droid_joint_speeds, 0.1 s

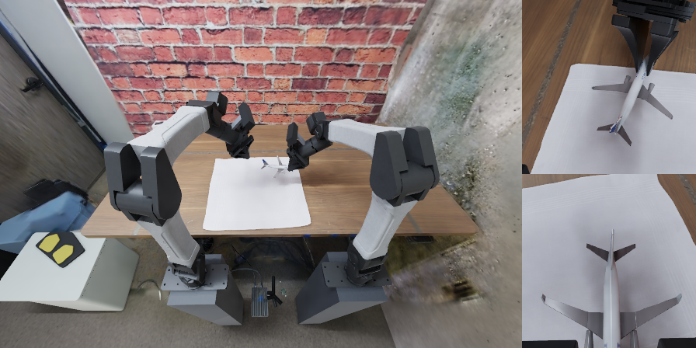R joints 13 102 79 -43 -41 -57, 366 -83 110, 16 70 -70, 98 -20 2, 12. L joints -12 94 88 -52 37 58, 367 96 194, 28 -68 -68, -96 -23 -17, 40. Camera -152 39 633, 68 0 -73, -2 -100 -2

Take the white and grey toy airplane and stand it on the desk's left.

[0.13, 0.19, 0.21, -0.08, -0.14, -0.13, 1.00, -0.04, 0.09, 0.03, -0.02, 0.11, 0.16, 0.45]
